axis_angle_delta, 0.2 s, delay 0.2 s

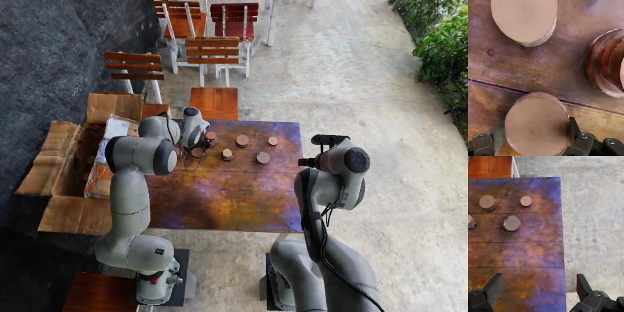R 350 -345 385, 46 -1 -89, 0 -100 1, 88. L 601 182 14, -1 1 -100, 24 -97 -1, 73. Camera -149 -35 1277, 50 1 -86, 4 -100 1

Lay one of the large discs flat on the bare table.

left position: -4.7 -0.1 2.9; rotation: -0.03 0.00 1.00 11.6; gripper: 3.2
